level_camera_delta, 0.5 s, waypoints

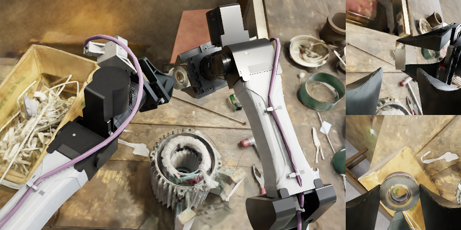R 36 553 409, -29 81 51, 37 58 -72, 55. L -13 520 369, 40 27 88, 75 -64 -15, 49. Camera 839, 2 88 48, 100 -2 0

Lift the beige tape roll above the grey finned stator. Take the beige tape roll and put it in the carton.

R500492496502500501459 L502504501499500500501
